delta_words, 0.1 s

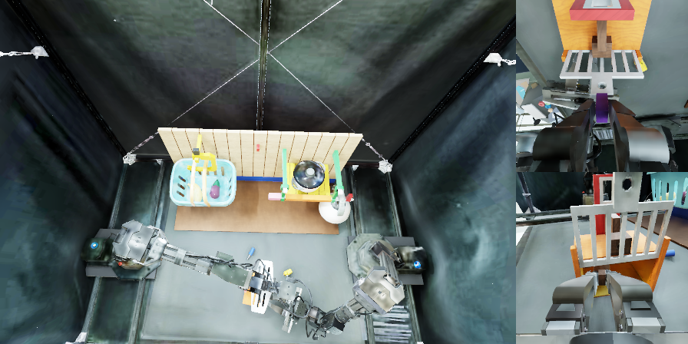R 64 1178 56, -92 17 36, 37 2 93, 8. L 69 1058 80, 41 91 -7, 19 -1 98, 12. Camera 1228, 2 90 44, 100 -2 0

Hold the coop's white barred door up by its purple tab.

R left 6 down 5 away 4 tipaway 1 tipright 1 close 8 L close 12
